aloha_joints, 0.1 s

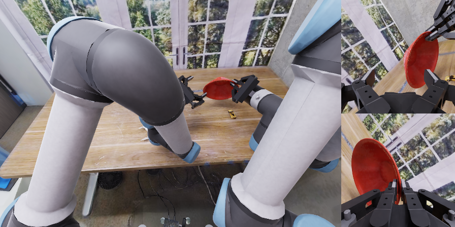R joints -216 -66 143 -236 -46 -68, 556 -278 207, 96 16 -24, 29 -55 78, 7. L joints -222 -48 119 -247 -97 29, 563 -118 198, 66 -75 -6, -68 -56 -47, 85. Camera 0 46 623, 69 -5 -72, -8 -100 -1
[-3.875, -0.846, 2.074, -4.307, -1.692, 0.498, 1.00, -3.773, -1.159, 2.487, -4.125, -0.810, -1.182, 0.08]

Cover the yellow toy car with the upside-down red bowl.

[-3.877, -0.913, 2.156, -4.278, -1.658, 0.469, 1.00, -3.760, -1.094, 2.463, -4.209, -0.903, -1.350, 0.00]
